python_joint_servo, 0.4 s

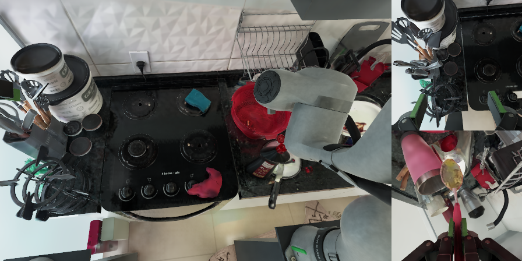R joints 135 26 -118 -156 -51 133 -19, 417 -477 292, 24 -80 -54, 89 -3 45, 13. L joints -5 -62 -9 -160 -3 127 -6, 352 333 469, 49 0 -87, -3 -100 -1, 91. Camera 75 -15 790, 47 -9 -88, -10 -99 5
right.servo_j([2.354, 0.450, -2.068, -2.721, -0.886, 2.328, -0.330])
right.gripper.move(0.013)
left.servo_j([-0.091, -1.079, -0.157, -2.795, -0.059, 2.225, -0.105])
left.gripper.move(0.091)

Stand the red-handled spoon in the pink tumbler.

right.servo_j([2.385, 0.576, -2.134, -2.830, -1.109, 2.333, -0.772])
right.gripper.move(0.000)
